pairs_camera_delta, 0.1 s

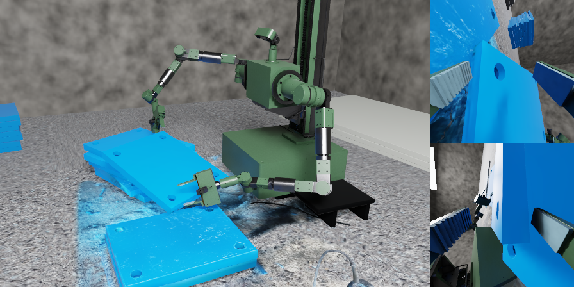R -315 -67 2167, 23 68 -70, -37 72 58, 86. L -140 227 1684, -96 28 7, -28 -95 -10, 86. Camera 965, 0 -94 -34

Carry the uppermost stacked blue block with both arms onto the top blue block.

R: position x=+1 y=+3 z=-3 rotation rx=+0.2 ry=-0.1 rz=-0.2 grip=-1 | L: position x=+0 y=+0 z=+0 rotation rx=+0.0 ry=+0.1 rz=+0.1
